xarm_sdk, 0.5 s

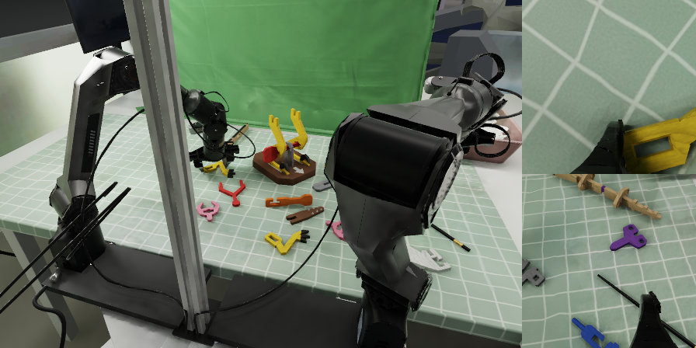R 279 -370 227, 74 -8 -66, -10 -100 1, 38. L 398 186 13, 43 29 -86, 57 -82 1, 64. Camera -390 -207 531, 81 25 -54, 29 -96 0
right.set_servo_cartesian([279.2, -369.7, 227.3, 179.6, -48.5, -5.2])
right.set_gripper_position(322)
left.set_servo_cartesian([397.6, 186.3, 13.3, 179.2, -31.1, 35.5])
left.set_gripper_position(544)

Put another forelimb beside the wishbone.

right.set_servo_cartesian([279.3, -369.7, 227.5, 179.6, -48.5, -5.3])
right.set_gripper_position(314)
left.set_servo_cartesian([397.6, 186.2, 13.3, 179.2, -31.1, 35.4])
left.set_gripper_position(644)
